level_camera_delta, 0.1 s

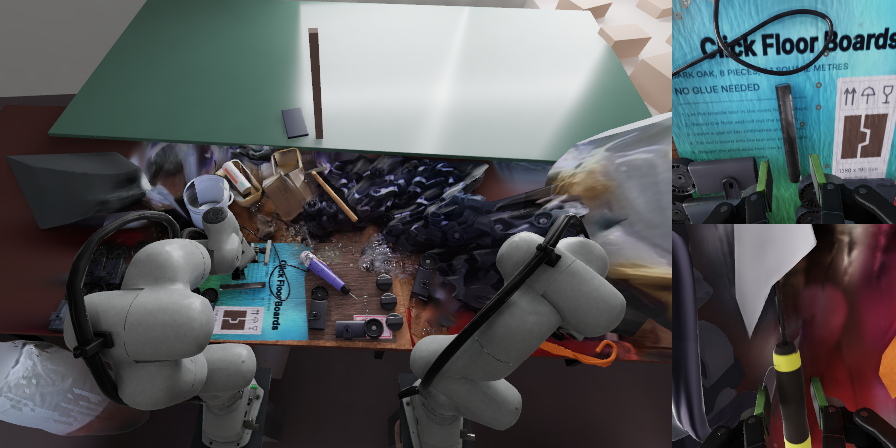R 658 1234 429, -3 96 29, 9 29 -95, 41. L -327 1131 555, -1 100 0, 7 0 -100, 39. Camera 1260, 0 83 55, 100 1 0

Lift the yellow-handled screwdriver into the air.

R500500500500500500499 L501501499500500499500
